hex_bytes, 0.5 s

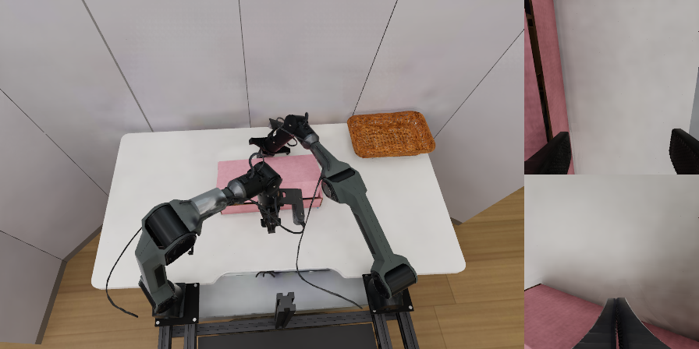R -33 1005 636, -55 84 0, 83 55 8, 0. L 5 897 359, 5 100 -2, 7 -2 -100, 69. Camera 1051, -2 88 48, 100 2 0

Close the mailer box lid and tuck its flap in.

7697F080E7D77D5823FFF7EF74A91E8068158044DB
